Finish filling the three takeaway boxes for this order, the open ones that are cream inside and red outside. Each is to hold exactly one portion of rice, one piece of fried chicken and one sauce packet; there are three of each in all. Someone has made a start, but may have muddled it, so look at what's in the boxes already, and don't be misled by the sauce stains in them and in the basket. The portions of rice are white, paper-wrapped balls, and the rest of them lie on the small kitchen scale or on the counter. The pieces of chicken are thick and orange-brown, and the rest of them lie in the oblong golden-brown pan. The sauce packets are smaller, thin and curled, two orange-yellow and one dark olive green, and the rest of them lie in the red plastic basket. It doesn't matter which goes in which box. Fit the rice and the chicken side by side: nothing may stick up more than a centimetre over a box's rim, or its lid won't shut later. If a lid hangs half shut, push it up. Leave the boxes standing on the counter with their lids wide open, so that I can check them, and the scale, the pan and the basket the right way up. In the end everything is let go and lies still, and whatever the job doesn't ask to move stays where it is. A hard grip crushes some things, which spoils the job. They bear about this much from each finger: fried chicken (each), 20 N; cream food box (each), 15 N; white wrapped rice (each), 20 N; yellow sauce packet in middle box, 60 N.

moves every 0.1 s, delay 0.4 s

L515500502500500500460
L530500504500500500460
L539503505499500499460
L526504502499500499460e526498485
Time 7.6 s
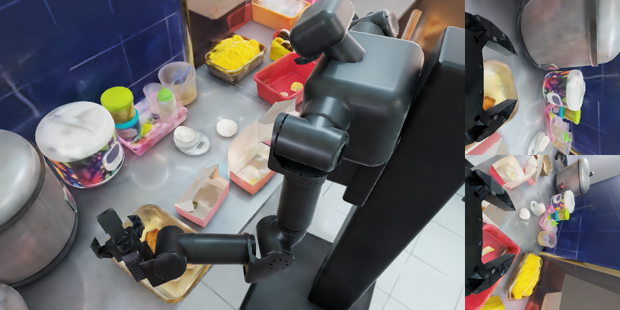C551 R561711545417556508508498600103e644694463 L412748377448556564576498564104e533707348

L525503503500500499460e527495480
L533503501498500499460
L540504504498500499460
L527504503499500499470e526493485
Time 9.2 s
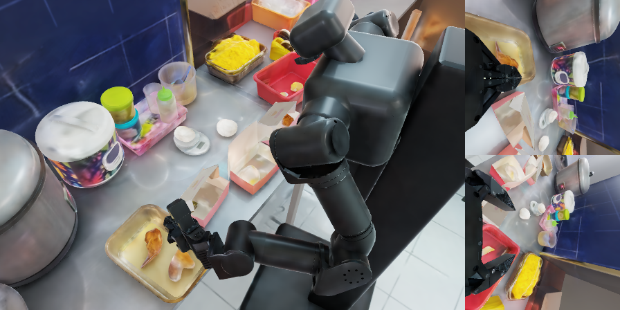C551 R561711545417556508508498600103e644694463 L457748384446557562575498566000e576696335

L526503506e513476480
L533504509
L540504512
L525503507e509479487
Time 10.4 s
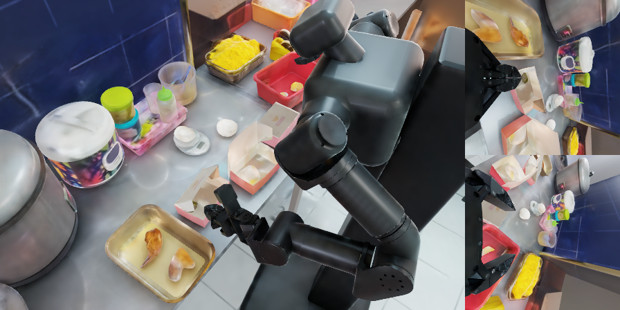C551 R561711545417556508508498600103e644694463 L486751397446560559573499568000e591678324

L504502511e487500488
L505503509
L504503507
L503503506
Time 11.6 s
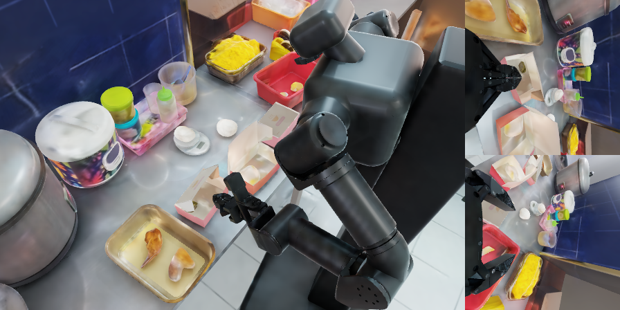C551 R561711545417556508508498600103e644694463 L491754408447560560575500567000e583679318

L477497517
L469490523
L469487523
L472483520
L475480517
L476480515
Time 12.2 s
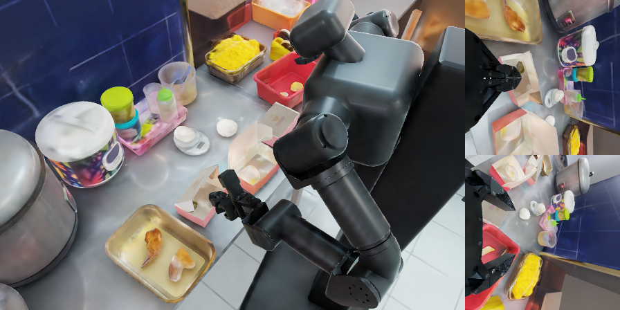C551 R561711545417556508508498600103e644694463 L485755412448561559575499567000e579685320

L476481514e476516508
L477485513e476515508
L479489511
L483492510
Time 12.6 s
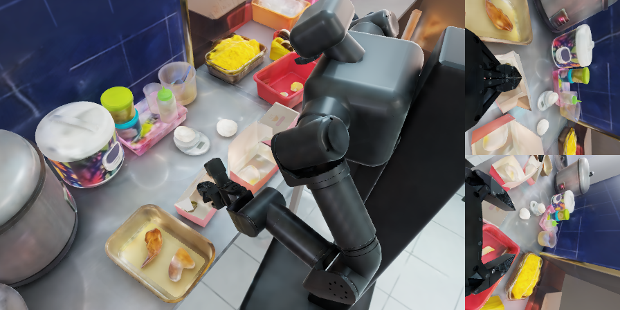C551 R561711545417556508508498600103e644694463 L476750418448561559575500566000e571693324

L490495506
L492497505
L493500505
L492499506
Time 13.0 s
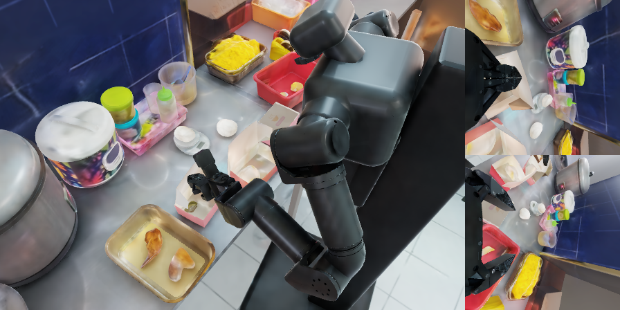C551 R561711545417556508508498600103e644694463 L468745422447560560575500567000e564697327

L493499505
L493499505
L494500505e489503502
L494499505e490502501
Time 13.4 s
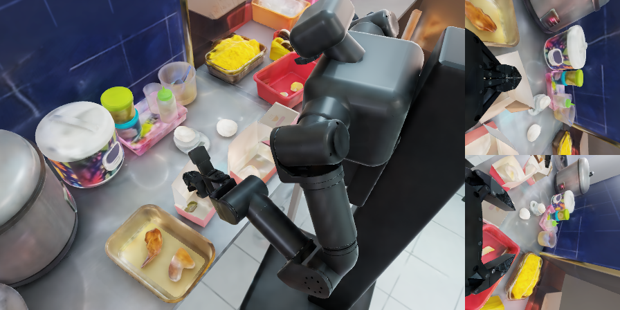C551 R561711545417556508508498600103e644694463 L465745424447560560575500567000e561699329

L496499501
hold
hold
hold
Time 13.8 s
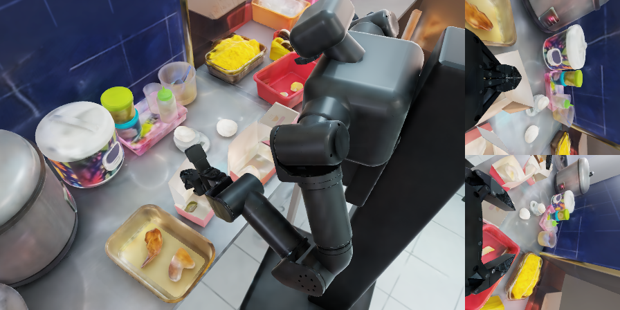C551 R561711545417556508508498600103e644694463 L463745426447560560575500567000e558700330

L504484498499500500540
L508468495499500500540
L504456498501500501540
L501457499501500501540
L497471502501499501540
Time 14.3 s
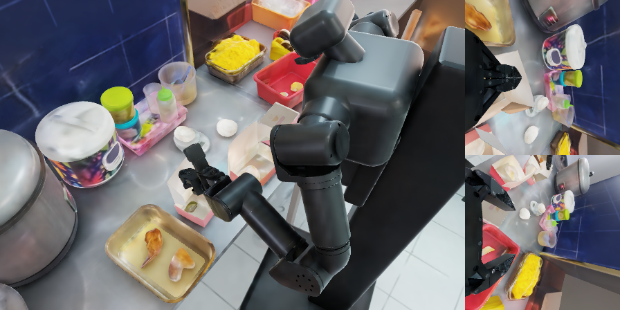C551 R561711545417556508508498600103e644694463 L464743425447561559575500567007e557701330

L496486502501499502540
L499496501501500501538
L500498501501500500525
L500500500500500500513
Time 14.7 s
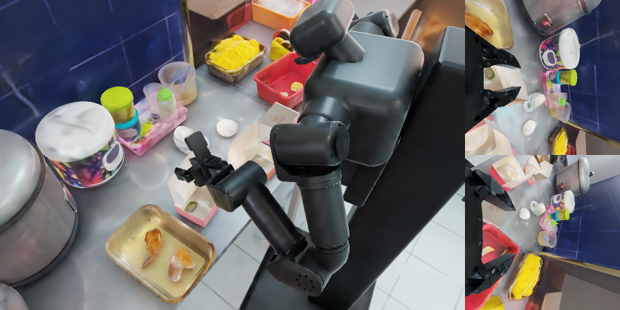C551 R561711545417556508508498600103e644694463 L465729424447561559575500567062e556701331

hold
hold
hold
hold
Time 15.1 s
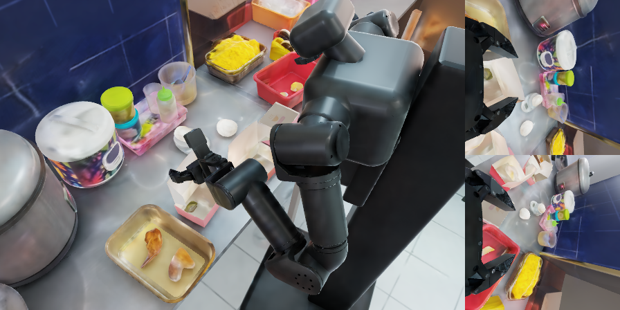C551 R561711545417556508508498600103e644694463 L465728424447560559575500567100e555702332

hold
L501500504501501500500e498501501
L501503516502503499500e492504505
L501508532504507497500e482508511
L502509548505511496500e472510517
L502509559506514497500e464510521
L505508569506516497500e457509525
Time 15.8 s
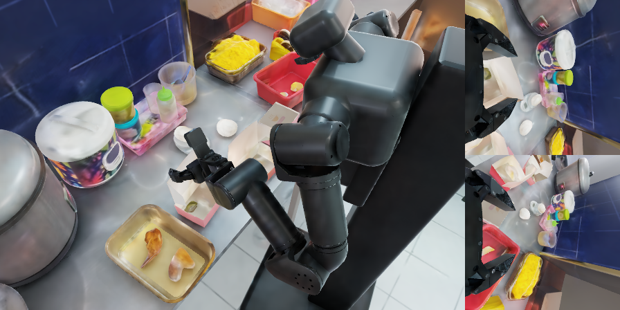C551 R561711545417556508508498600103e644694463 L465729427448560561576499566100e553703334

L507510571504518498500e451506529
L509509573503520499500e447502531
L509512567500521500500e444496533
L507514560497521501500e442490533
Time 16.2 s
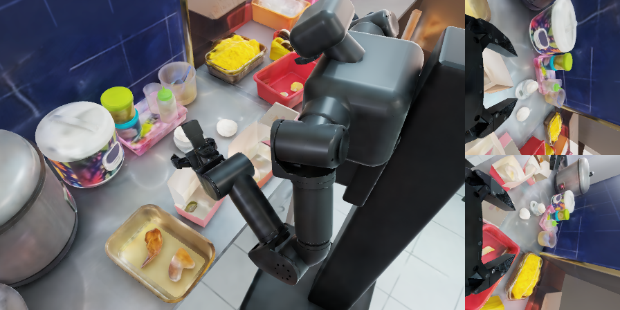C551 R561711545417556508508498600103e644694463 L468733450464557574586489550100e541706341

L501516549495519503500e443484532
L494518538493518504500e446479530
L486520525491516505500e450475528
L476518515490512506500e455473525
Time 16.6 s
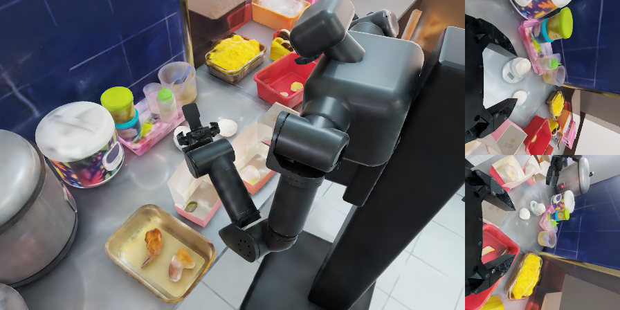C551 R561711545417556508508498600103e644694463 L474739477489556582597486522100e521705353

L469516505490509507500e461472521
L466512499491507507500e467473517
L466509495492505506500e474476513
L471505494494503504500e481481510
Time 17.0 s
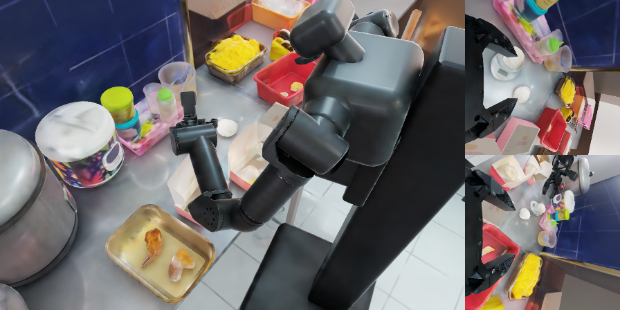C551 R561711545417556508508498600103e644694463 L471748489505565576600492500100e502697364

L481502495496502503500e489488505
L491501497e495495502
L496501499
L498501499
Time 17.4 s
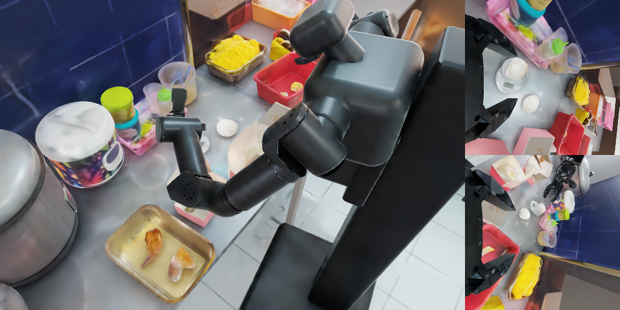C551 R561711545417556508508498600103e644694463 L460752488506573568600499492100e492689370

hold
hold
hold
L497510510500495500500
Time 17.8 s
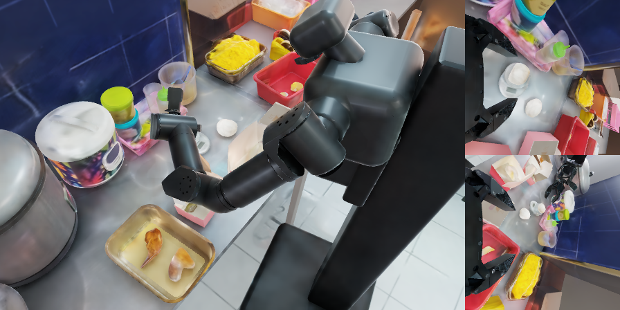C551 R561711545417556508508498600103e644694463 L458752488506574567600500491100e490687372

L495520521499490499500
L500525528499489498500
L502515520500494499500
L503517514500497499500
L498522510500496500500
L501523510500496499500
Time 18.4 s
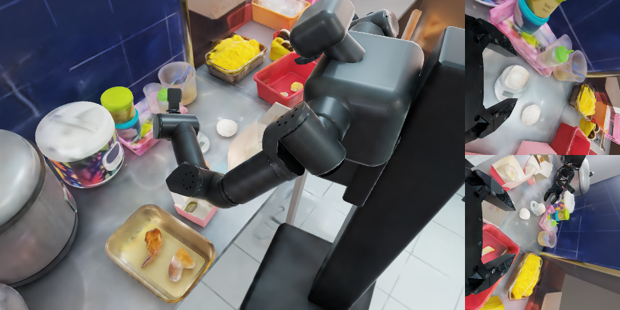C551 R561711545417556508508498600103e644694463 L455759494498575566600501503100e493688378

L503517507
L502514504e500497508
L501513501e498496506
L498511499
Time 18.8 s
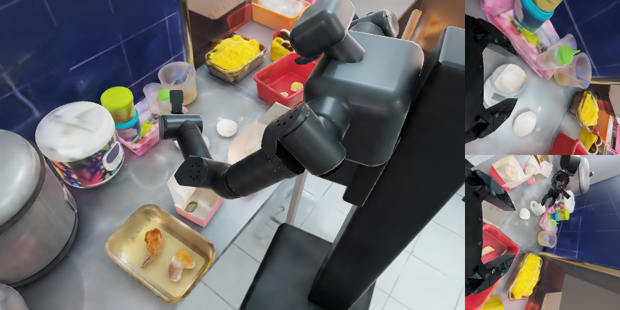C551 R561711545417556508508498600103e644694463 L455766499495575566600500508100e496689385

L499508500
L501507502
L501508501
L501508501
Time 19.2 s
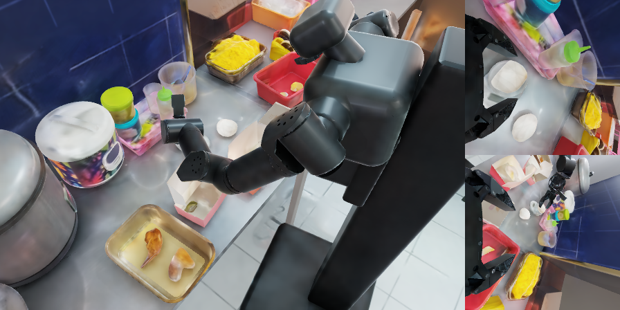C551 R561711545417556508508498600103e644694463 L455772499495575566600500508100e497689389

L501507501
L501503501
Le497497500
hold
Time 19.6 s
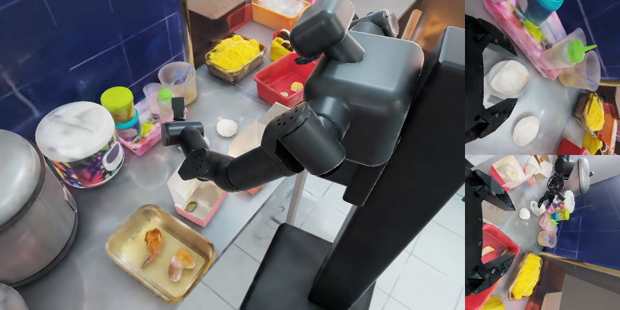C551 R561711545417556508508498600103e644694463 L455775499495575566600500508100e498688390

L497501498
L498501498
hold
hold
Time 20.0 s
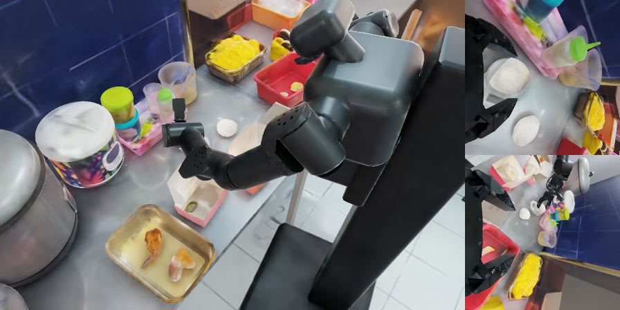C551 R561711545417556508508498600103e644694463 L456775500495575566600499508100e498688391

hold
hold
L501500500500499500495
L500500500500499500495
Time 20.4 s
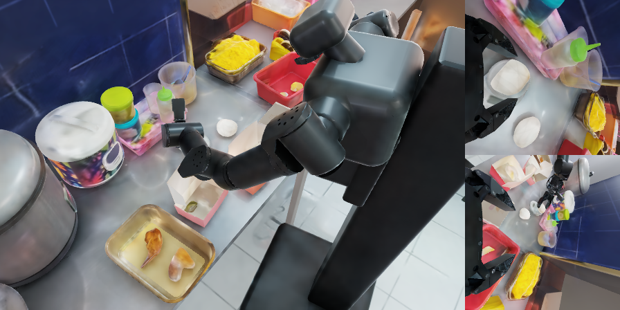C551 R561711545417556508508498600103e644694463 L455776499495575566600500508100e498688391

L500500501500500500495
L500500501500500500490
L500499501500500500490
L500499501500500500490
L500499501500500500490
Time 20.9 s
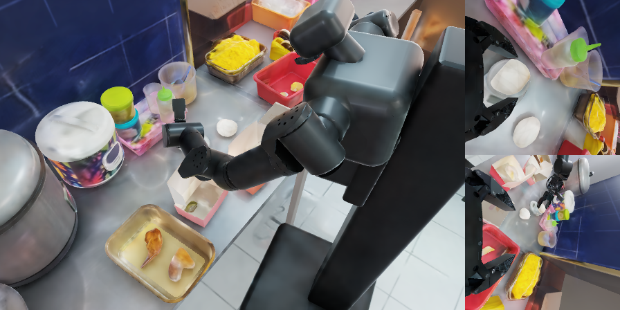C551 R561711545417556508508498600103e644694463 L456776499495575566600499509096e498688391

L500499501500500500490
L501499501500500500490
L500500500500500500490
L500500500500500500490
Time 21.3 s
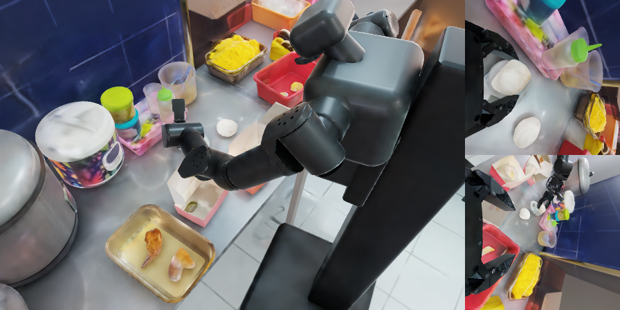C551 R561711545417556508508498600103e644694463 L455776499494575566600500509085e498688391

L500500500500500500495
L500501500500500500495
L500486500500500500495
L500471499500500500505
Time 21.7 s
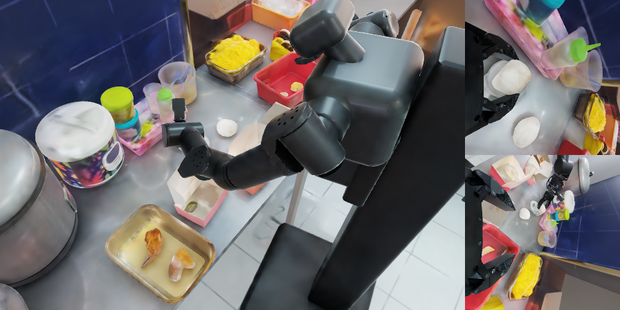C551 R561711545417556508508498600103e644694463 L456775500495575566600500509081e497688391

L497460501
L496460501
L497459500
L498458498
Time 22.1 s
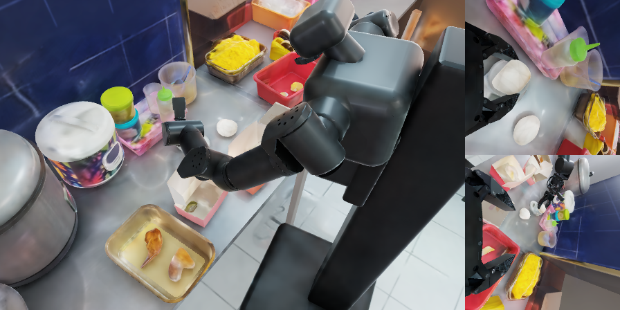C551 R561711545417556508508498600103e644694463 L457771499495576565600499509081e496687389

L500456489
L503454481e485491471
L507455470e487493463
L509457462500500502505
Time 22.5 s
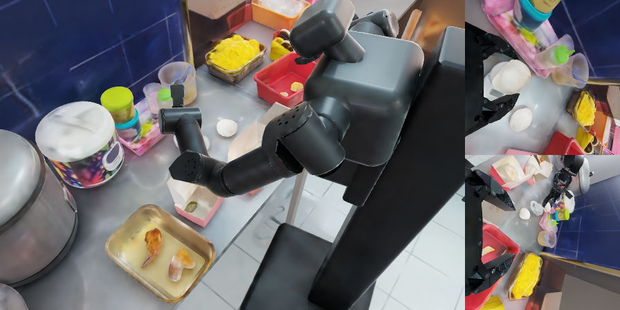C551 R561711545417556508508498600103e644694463 L457756499495576565600499509081e491686381

L511458459
L513460459
L506476475
L500492491
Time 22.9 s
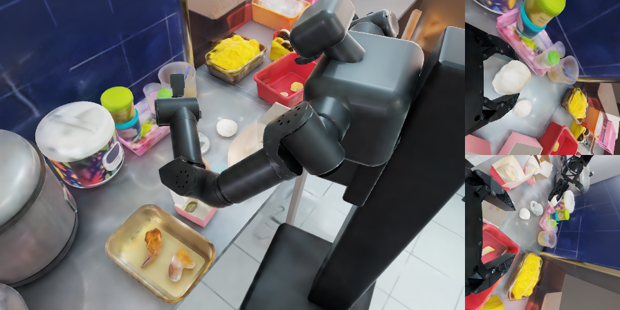C551 R561711545417556508508498600103e644694463 L461738488495576565600499509079e487683370

hold
hold
hold
hold
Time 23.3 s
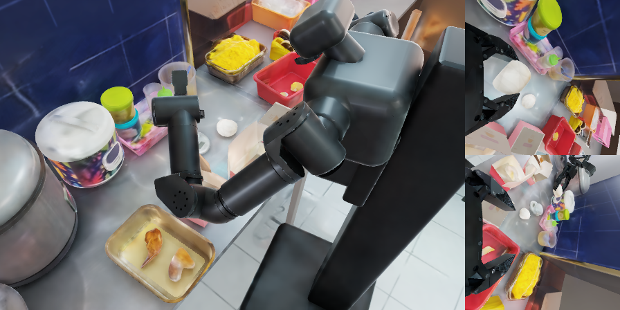C551 R561711545417556508508498600103e644694463 L464728477494575565600500509079e487683360

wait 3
L501500496501499499500e501501494
L504500485503497497500e506503480
L508499469504494495500e512505462
L512498454504491493500e517503448
L515496447504490493500e521498440
L518496444502491494500e523492440
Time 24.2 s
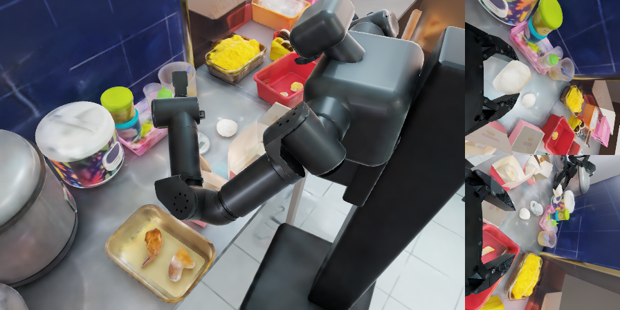C551 R561711545417556508508498600103e644694463 L465727475495574567599498510079e489683355

L522497448499492495500e521487447
L521497459498494496500e516485460
L514498474498497498500e510489475
L506501488e505495489
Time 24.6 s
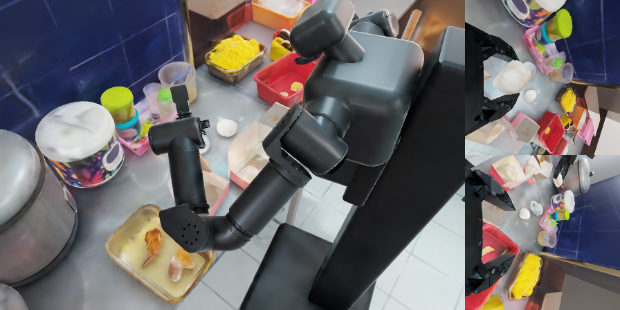C551 R561711545417556508508498600103e644694463 L471724457493570571597487522079e494682337

L502501497
hold
hold
hold
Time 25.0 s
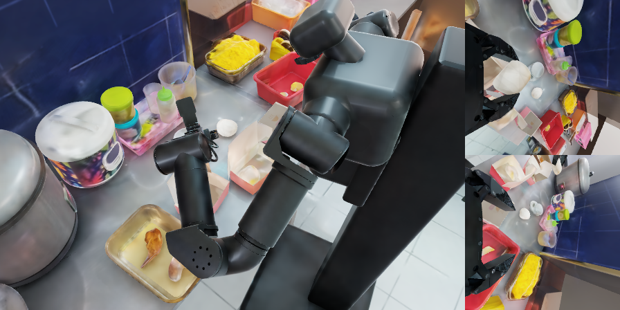C551 R561711545417556508508498600103e644694463 L477723445491572569595484528079e499678324

L501510494500498498500e505497492
L505533480499493494500e514490477
L512553464497489491500e520483467
L515551462495491492500e518483472
L511529476496496495500e509491486
L504510492
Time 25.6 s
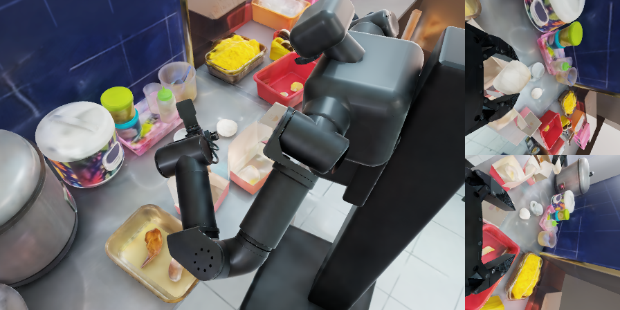C551 R561711545417556508508498600103e644694463 L477726444490570570593481532079e501677320

L500502499
hold
hold
hold
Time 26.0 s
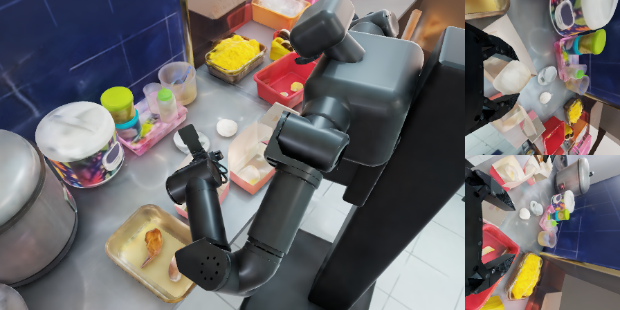C551 R561711545417556508508498600103e644694463 L481738434490574567588476540079e506673313

L499515496
L500529493
L504538490
L505538493
L503538494
L503532496
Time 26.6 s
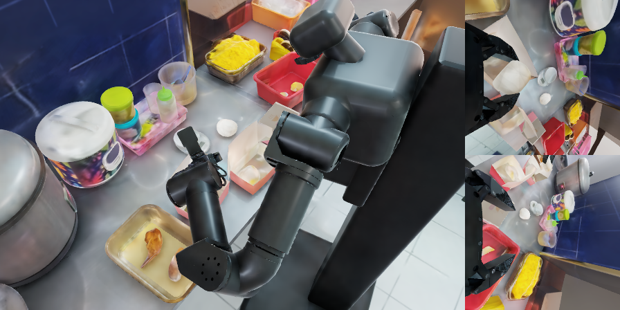C551 R561711545417556508508498600103e644694463 L479743433488574567589477540079e507674313

L503532499
L503533503
L504523503
L503519504
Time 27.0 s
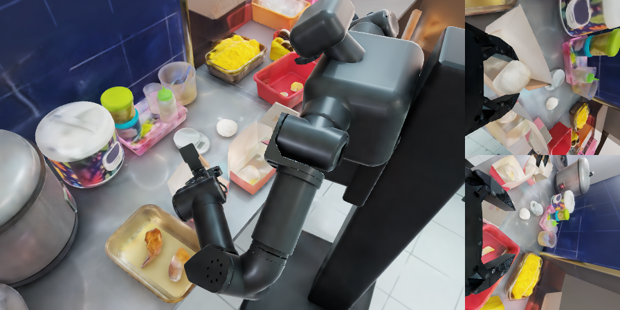C551 R561711545417556508508498600103e644694463 L480758430489574566588477540079e511678314

L500519505
L502520505
L501511504
L500508504
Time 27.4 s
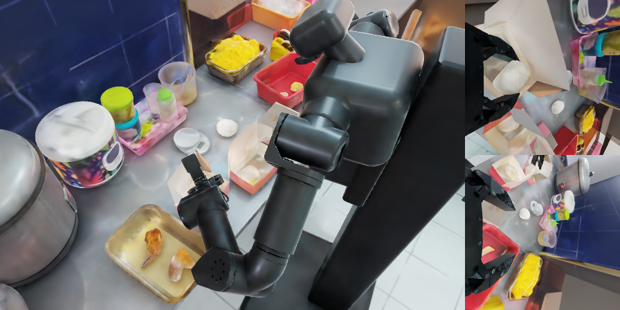C551 R561711545417556508508498600103e644694463 L480768431489574566588477540079e513683316

L500509504
L501509504
L501508503
L500507503
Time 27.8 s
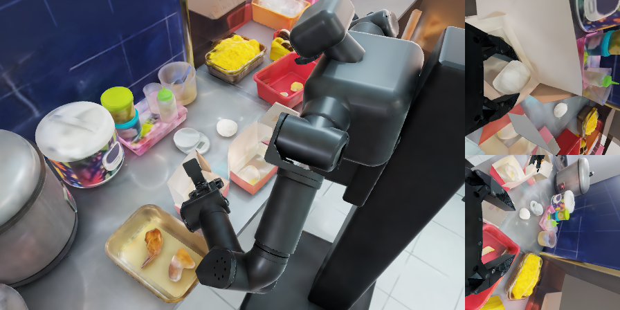C551 R561711545417556508508498600103e644694463 L480774432489574566588476541079e514686319

L501507503
L501506503
L501505503
L500503502
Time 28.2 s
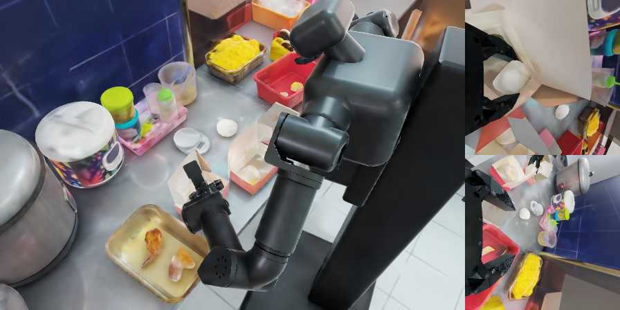C551 R561711545417556508508498600103e644694463 L480778432489574566588476541079e515688321

L500500502
hold
hold
hold
